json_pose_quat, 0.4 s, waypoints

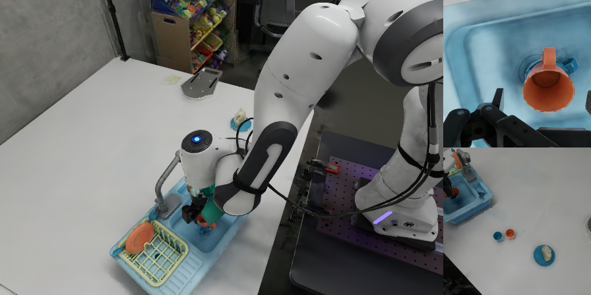R 489 204 114, -2 -1 -100, 43 90 -1, 88. Camera 299 539 884, 24 -60 -76, -93 -38 0
{"arm": {"position": [0.489, 0.204, 0.114], "rotation": [0.007, -0.221, -0.975, 0.005], "gripper": 0.088}}

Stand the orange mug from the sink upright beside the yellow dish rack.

{"arm": {"position": [0.492, 0.208, 0.091], "rotation": [0.003, -0.221, -0.975, -0.001]}}
